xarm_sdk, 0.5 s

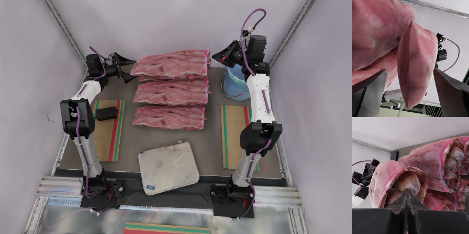R 543 -197 336, 74 59 -32, 15 -61 -78, 0. L 547 193 229, 49 -87 -12, 24 1 97, 75. Camera -110 -48 968, 47 2 -88, 4 -100 0
right.set_servo_cartesian([543.3, -197.2, 335.9, -112.5, -32.9, -38.9])
right.set_gripper_position(0)
left.set_servo_cartesian([547.5, 192.6, 229.2, 96.8, 12.2, 30.7])
left.set_gripper_position(700)

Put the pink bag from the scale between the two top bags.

right.set_servo_cartesian([543.5, -200.5, 341.3, -112.3, -33.9, -40.4])
left.set_servo_cartesian([545.0, 188.6, 226.5, 96.7, 12.8, 30.2])
left.set_gripper_position(690)
